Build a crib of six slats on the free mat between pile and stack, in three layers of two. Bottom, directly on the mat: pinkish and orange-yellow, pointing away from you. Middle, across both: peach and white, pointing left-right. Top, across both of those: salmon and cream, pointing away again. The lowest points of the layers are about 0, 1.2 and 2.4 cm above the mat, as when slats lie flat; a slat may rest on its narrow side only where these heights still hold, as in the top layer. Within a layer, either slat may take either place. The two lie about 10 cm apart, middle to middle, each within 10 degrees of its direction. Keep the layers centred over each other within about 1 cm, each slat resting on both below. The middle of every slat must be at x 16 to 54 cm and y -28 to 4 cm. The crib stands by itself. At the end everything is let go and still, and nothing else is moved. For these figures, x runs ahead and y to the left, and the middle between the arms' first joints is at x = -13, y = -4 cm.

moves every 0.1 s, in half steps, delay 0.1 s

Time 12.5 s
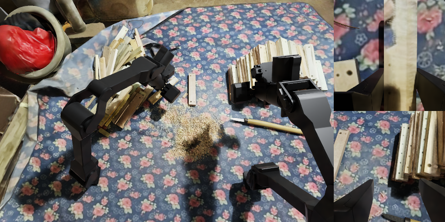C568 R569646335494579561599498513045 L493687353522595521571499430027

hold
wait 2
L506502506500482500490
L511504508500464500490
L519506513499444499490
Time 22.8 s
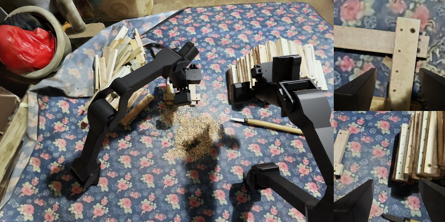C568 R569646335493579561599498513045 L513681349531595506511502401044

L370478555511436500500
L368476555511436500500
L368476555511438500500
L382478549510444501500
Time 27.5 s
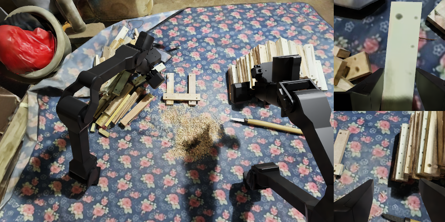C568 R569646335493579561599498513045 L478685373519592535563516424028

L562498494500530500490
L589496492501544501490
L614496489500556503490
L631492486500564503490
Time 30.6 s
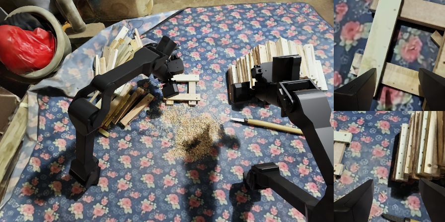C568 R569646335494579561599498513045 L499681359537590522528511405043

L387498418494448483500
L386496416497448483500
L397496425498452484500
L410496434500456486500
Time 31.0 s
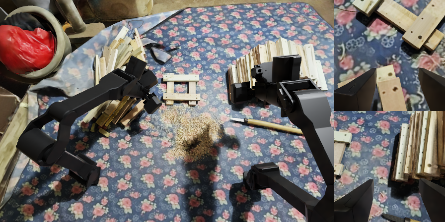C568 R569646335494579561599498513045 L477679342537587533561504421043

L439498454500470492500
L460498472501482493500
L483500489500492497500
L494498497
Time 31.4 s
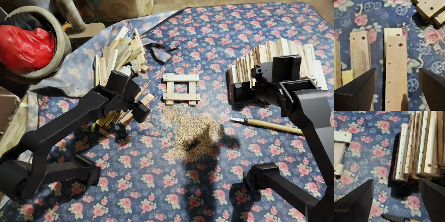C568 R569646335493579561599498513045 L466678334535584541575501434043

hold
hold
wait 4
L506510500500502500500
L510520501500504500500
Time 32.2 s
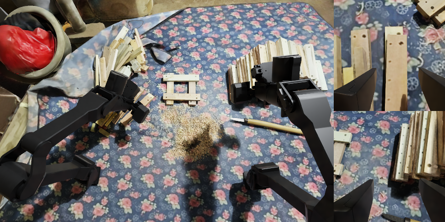C568 R569646335494579561599498513045 L466678334535584541575501434043

L513528501
L511530503500504500500
L509530503
L504528504
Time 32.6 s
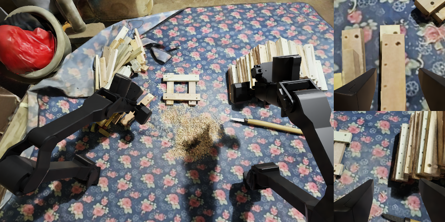C568 R569646335494579561599498513045 L468683334536584540574500433043

L504526504
L506526506
L504526504
L504522504
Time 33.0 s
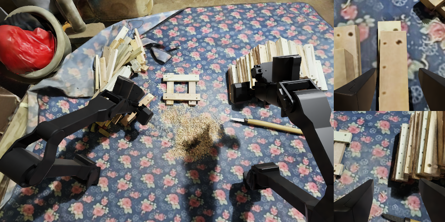C568 R569646335494579561599498513045 L469688335536584540574500432043

L501514501500500500460
L500506500500500500460
L499502499500500500471
L500504497499500501474
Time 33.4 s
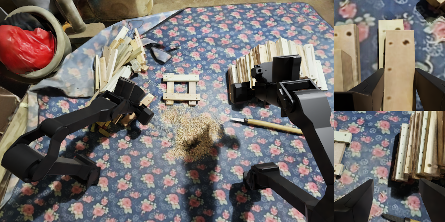C568 R569646335494579561599498513045 L469690336536584541574501433026

L501486499499500501475
L506470500500500500475
L513462504
L518460510
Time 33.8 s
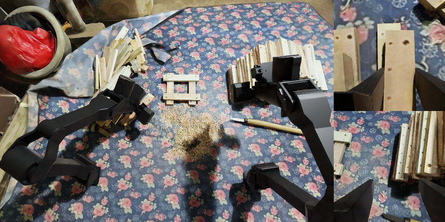C568 R569646335494579561599498513045 L470687336536584540574501432026

L513476507
L504492501
hold
hold
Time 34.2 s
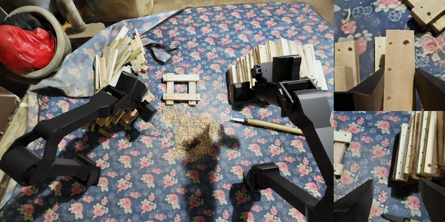C568 R569646335494579561599498513045 L472683336536584540574501432026

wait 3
L510498507500496500490
L521498513499492499490
L548496528500482497490
L570494540501472499490
L594490553501462499490
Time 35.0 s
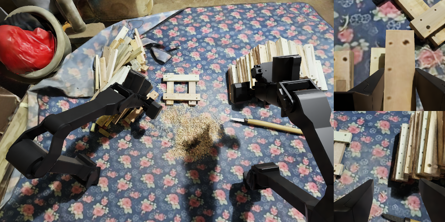C568 R569646335494579561599498513045 L479683340533584543579500439026

L610490560500456497490
L614490564500454497490
L614490564499454499490
L612488562499456499490
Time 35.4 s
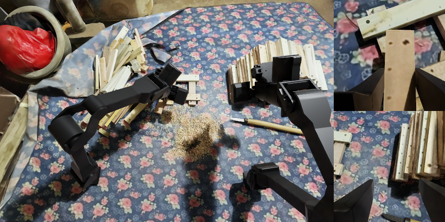C568 R569646335494579561599498513045 L500682352519584551593501464026

L610488560500456497490
L590490551500462497490
L573494540500470500490
L543510525500482500490
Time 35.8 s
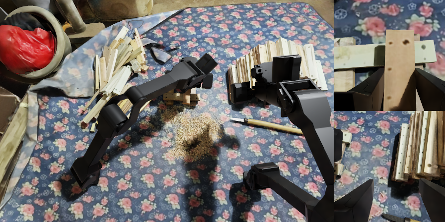C568 R569646335494579561599498513045 L520682363504584554600501492026

L521524513501490499490
L509530503
L503520503
L500508500500500500520
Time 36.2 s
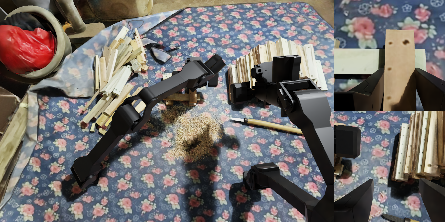C568 R569646335494579561599498513045 L525686365500584554600501498026

L500500500500502500520
L500500500500500500519
hold
hold
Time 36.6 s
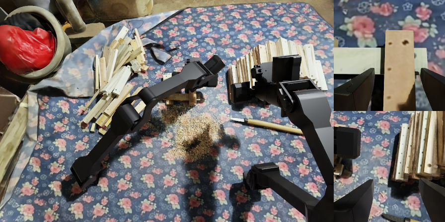C568 R569646335494579561599498513045 L524687365500584554600501498045

hold
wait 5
L500488497
L501478493
L490468485497504500500
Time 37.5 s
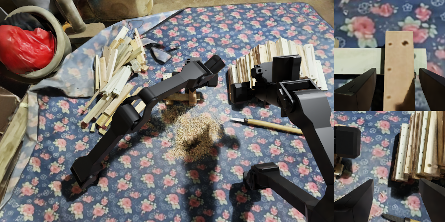C568 R569646335494579561599498513045 L524686365500584554600501498044

L480460478497508500500
L452476467493518504500
L427496460489526506500
L403512453485536507500
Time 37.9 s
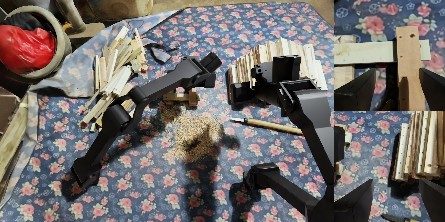C568 R569646335494579561599498513045 L518679359503586551599502490044

L392510447483540509500
L383512445485542513500
L386512442485542513500
L386510442485540513500
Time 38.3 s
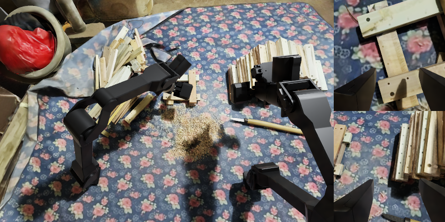C568 R569646335494579561599498513045 L496680349511592538593505463044

L386508442486540514500
L400508450489536511500
L413508457492530511500
L443504472494520509500
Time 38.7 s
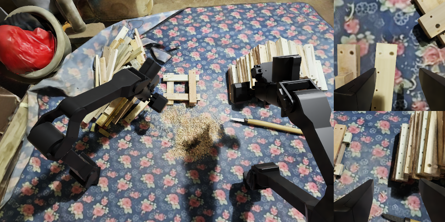C568 R569646335494579561599498513045 L475681339512596527580507440044

L463504481496512507500
L486502492499506501500
L493502496
hold
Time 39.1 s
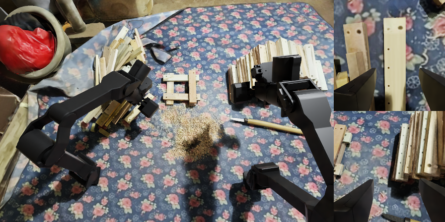C568 R569646335493579561599498513045 L469681336511597524575507434044

hold
hold
L503514503500498500500
L506528503500496500500
L506544506499494501500
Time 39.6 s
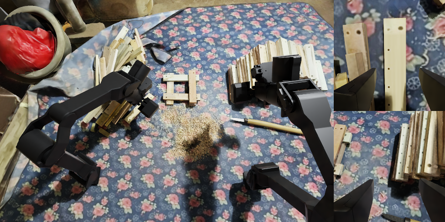C568 R569646335493579561599498513045 L469683336512596524575507434044

L506552506
L504546504
L503538503
L501520501500500500460
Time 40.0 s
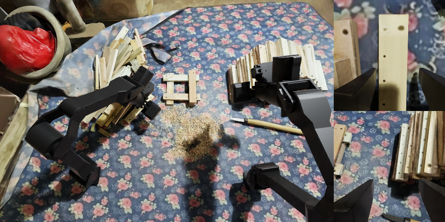C568 R569646335493579561599498513045 L470692337511597524576507436044

L500508500500498500460
L500500500500500500470
L500500500500500500474
L501484501500500500474
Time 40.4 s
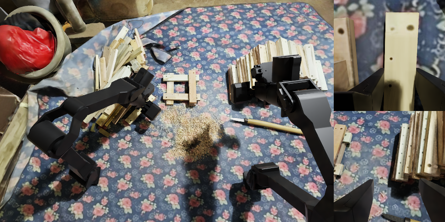C568 R569646335493579561599498513045 L470693337511597524577507436026

L504468501500500500475
L513458510
L517462511
L511478508
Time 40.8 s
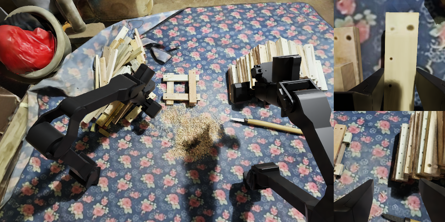C568 R569646335493579561599498513045 L472687338511597524577507436026

L504494501
hold
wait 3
L510498510499492499490
L519496518500486500490
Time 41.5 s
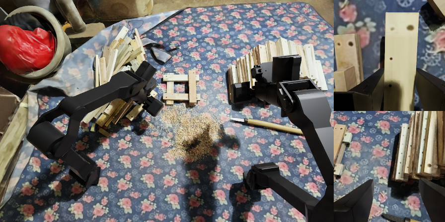C568 R569646335493579561599498513045 L473686339511597524577507437026

L544490541500470500490
L564486557499456499490
L583482576500440497490
L591478584500430497490
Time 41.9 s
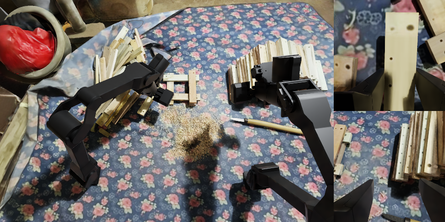C568 R569646335493579561599498513045 L483684348504597525590507457026

L583480576500440497490
L567484560500450497490
L540506539499470499490
L523524520499484499490
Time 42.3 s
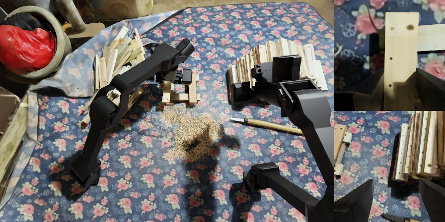C568 R569646335493579561599498513045 L498683361494597525600507494026

L510528507
L503522503
L500510500500500500520
L500502500500500500520
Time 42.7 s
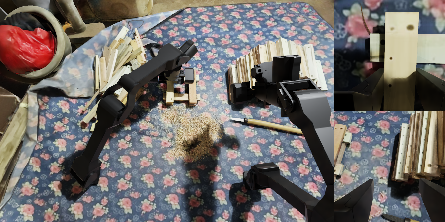C568 R569646335493579561599498513045 L499687363493597524600507498027

L501498499500500500519
hold
hold
hold
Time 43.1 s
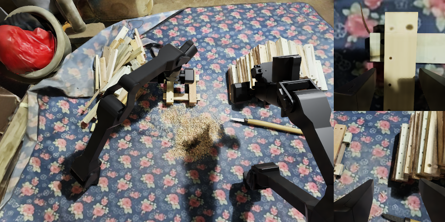C568 R569646335493579561599498513045 L499687362493597524600508498044

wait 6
L501488499
L501478499
L491458489503504500500
L483442480504508499500
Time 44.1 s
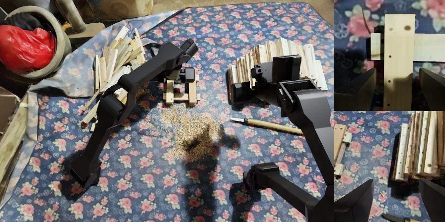C568 R569646335493579561599498513045 L499684362493597524600508498044

L454444464510516498500
L432450450514526497500
L415454441517532494500
L409452439518534493500
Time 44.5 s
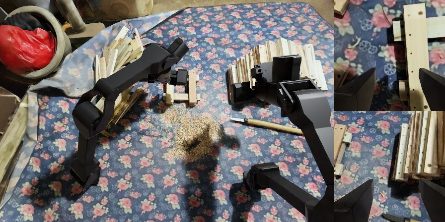C568 R569646335493579561599498513045 L490673354499595532599506486044

L407452437518532493500
L407452434517532491500
L419458443514530491500
L432464450513526493500
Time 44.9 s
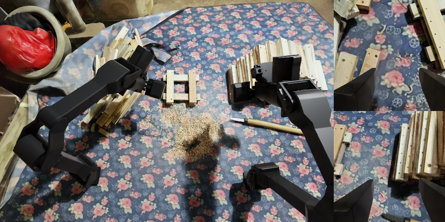C568 R569646335493579561599498513045 L471662342514590542593502464044

L456478465507518496500
L470486479504510499500
L489494492
L497498497
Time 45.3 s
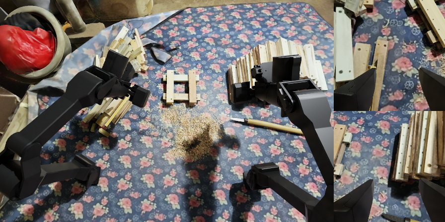C568 R569646335493579561599498513045 L463657337522587544589501455044

hold
hold
hold
hold
